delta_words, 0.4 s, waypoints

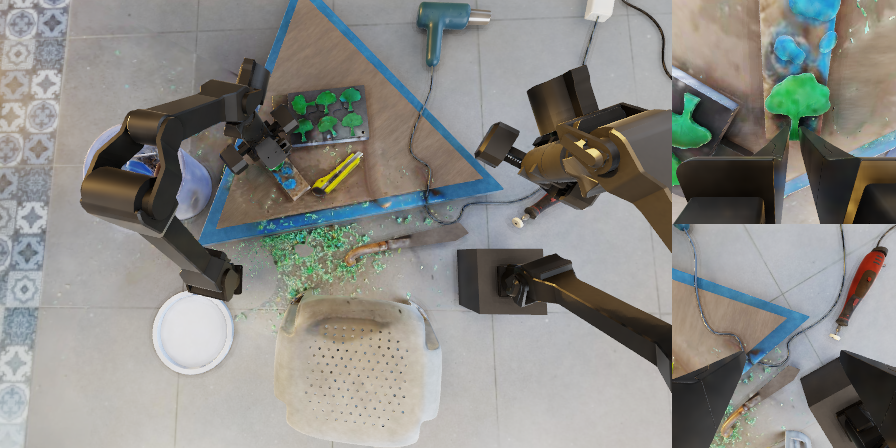R 305 546 154, 13 97 20, 86 -1 -50, 86. L -206 711 260, 0 100 0, -78 0 -62, 8. Camera 796, -5 99 10, 100 5 0

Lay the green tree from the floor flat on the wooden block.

R right 0 tipaway 0 L right 1 up 8 tipaway 0 open 13
